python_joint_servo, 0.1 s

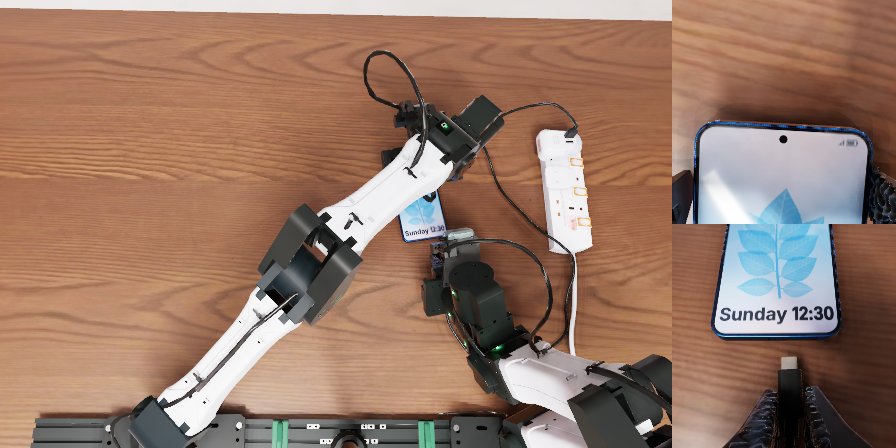R joints 27 81 8 33 10 10, 273 -147 20, 75 18 -64, 21 -98 -2, 10. L joints -46 157 145 -66 -19 -54, 439 -109 15, 37 10 -92, 20 -98 -2, 76. Camera 29 37 898, 33 -2 -94, 1 -100 2
right.servo_j([0.472, 1.414, 0.134, 0.573, 0.170, 0.175])
right.gripper.move(0.010)
left.servo_j([-0.810, 2.736, 2.523, -1.147, -0.327, -0.947])
left.gripper.move(0.076)

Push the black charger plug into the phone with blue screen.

right.servo_j([0.499, 1.467, 0.158, 0.593, 0.210, 0.210])
right.gripper.move(0.000)
left.servo_j([-0.813, 2.766, 2.512, -1.149, -0.320, -0.951])
left.gripper.move(0.035)
